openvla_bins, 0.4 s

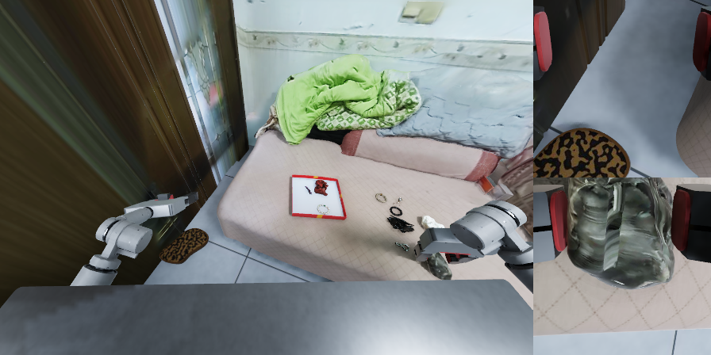R 692 327 743, 37 55 75, 91 -6 -40, 81. L -430 99 931, -2 -9 100, 100 -5 1, 106. Base. Camera 805, 0 -69 -72

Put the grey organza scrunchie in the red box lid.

127 129 129 127 128 127 116 128 128 128 128 128 128 255 128 128 128
